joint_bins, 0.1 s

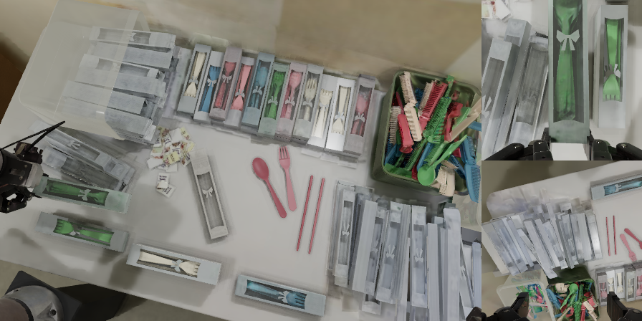R joints 44 -126 111 -93 -71 -40, 371 -373 401, 44 1 -90, 4 100 3, 87. L joints 81 -118 144 -116 -90 248, 268 398 104, 0 0 -100, -97 -23 0, 38. Camera 310 -59 856, 24 11 -96, 42 -91 0

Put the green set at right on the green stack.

128 128 128 128 128 128 254 127 128 129 127 128 127 80
